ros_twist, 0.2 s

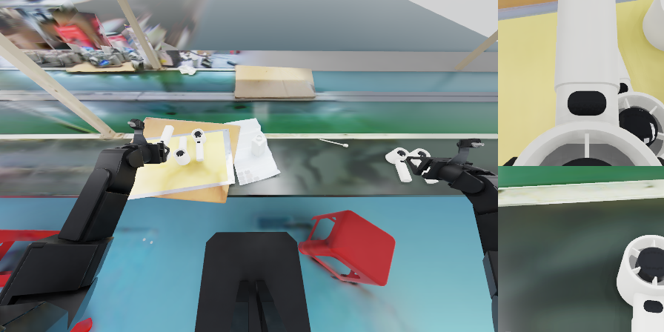R 490 -609 141, 83 -8 -55, -8 -100 3, 65. L 538 361 139, 71 1 -70, 0 -100 -1, 58. Base. Camera 217 25 571, 50 -1 -87, -1 -100 1

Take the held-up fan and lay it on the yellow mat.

right_twist: {linear: {x: 0.007, y: -0.164, z: -0.097}, angular: {x: 0.09, y: -0.17, z: -0.36}}
right_gripper: {position: 0.066}
left_twist: {linear: {x: 0.002, y: 0.108, z: -0.051}, angular: {x: -0.01, y: -0.01, z: 0.58}}
left_gripper: {position: 0.018}
cmd_vel: {linear: {x: 0.000, y: 0.000}, angular: {z: 0.00}}
